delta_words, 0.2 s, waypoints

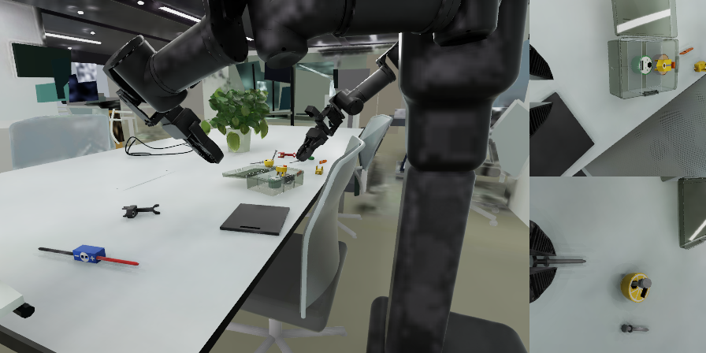R 151 268 1223, -61 72 -33, -52 -4 86, 11. L -127 158 729, 57 75 33, 63 -14 -77, 22. Camera 297, 0 28 96, 100 1 0

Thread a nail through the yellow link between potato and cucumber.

R left 8 up 24 near 7 tipaway 6 ccw 7 tipleft 3 close 11 L left 26 up 7 near 5 tipnear 2 cw 4 tipleft 8 open 1
